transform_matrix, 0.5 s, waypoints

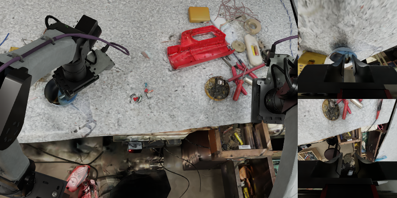R 315 -292 178, 35 -7 -94, 22 -96 15, 39. L 266 212 27, -2 0 -100, -58 -82 1, 24. Camera -2 -3 843, 37 -1 -93, 28 -95 13
right matrix: 0.912 0.216 0.348 0.315 0.254 -0.965 -0.067 -0.292 0.321 0.149 -0.935 0.178; gripper: 0.039
left matrix: 0.818 -0.575 -0.022 0.266 -0.575 -0.818 -0.002 0.212 -0.017 0.015 -1.000 0.027; gripper: 0.024

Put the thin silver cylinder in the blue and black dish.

right matrix: 0.912 0.216 0.350 0.315 0.254 -0.965 -0.067 -0.292 0.323 0.150 -0.934 0.178; gripper: 0.040
left matrix: 0.776 -0.630 0.018 0.277 -0.630 -0.776 -0.005 0.183 0.017 -0.007 -1.000 0.082; gripper: 0.042
